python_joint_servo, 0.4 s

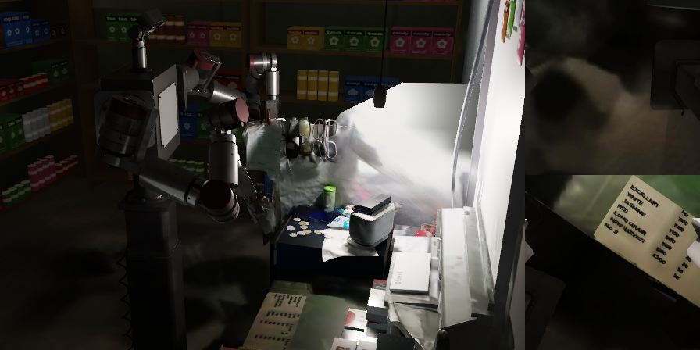R joints 161 -63 -116 -117 64 136 47, 357 -273 119, 38 6 -92, 41 -91 11, 83. L joints 35 47 -65 -114 -80 129 -68, 325 457 127, 2 -3 -100, -1 -100 3, 82. Camera 511 -1776 832, -10 93 -34, 99 10 0
right.servo_j([2.802, -1.093, -2.026, -2.036, 1.114, 2.371, 0.827])
right.gripper.move(0.083)
left.servo_j([0.602, 0.825, -1.132, -1.983, -1.392, 2.244, -1.186])
left.gripper.move(0.082)

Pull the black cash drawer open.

right.servo_j([2.893, -1.480, -2.221, -1.713, 0.706, 2.240, 0.935])
